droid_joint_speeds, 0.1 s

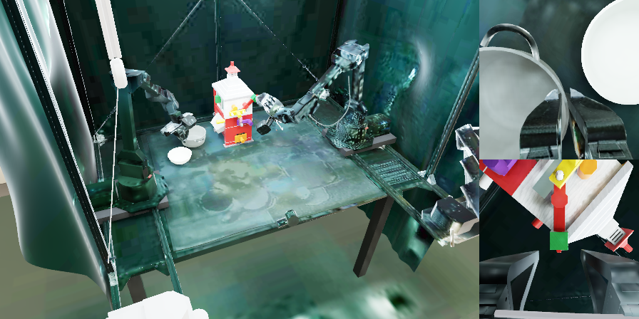R joints 13 11 24 -80 87 -4, 117 -76 239, 97 19 -17, 1 65 76, 41. L joints 55 10 31 -20 51 129, 241 232 46, -18 -21 -96, -47 88 -10, 3. Camera -1021 484 936, 73 -30 -62, -38 -93 0

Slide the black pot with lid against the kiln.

[0.00, 0.00, 0.00, 0.00, 0.00, 0.00, 0.24, -0.12, 0.07, -0.10, 0.02, 0.05, 0.04, 1.00]
